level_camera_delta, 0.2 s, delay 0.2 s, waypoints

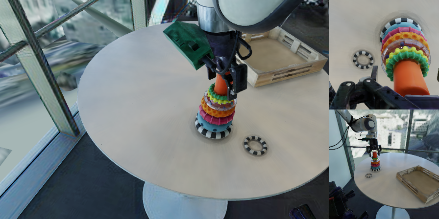R 140 353 413, 18 98 1, -36 6 93, 87. Camera 500, 0 72 69, 100 0 0

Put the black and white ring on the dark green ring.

R502465499500500499501
